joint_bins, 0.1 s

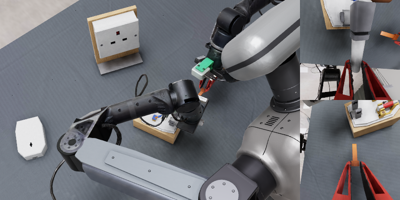R joints 23 137 -53 -8 -60 -10, 311 -90 101, -13 49 -86, 99 7 -11, 15. L joints -27 157 -37 22 81 -138, 236 27 136, -2 -32 -95, 33 -90 30, 19. Camera -28 461 1132, 36 -33 -87, -68 -73 0

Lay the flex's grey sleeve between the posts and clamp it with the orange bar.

128 128 128 129 129 127 0 128 128 128 128 128 128 0
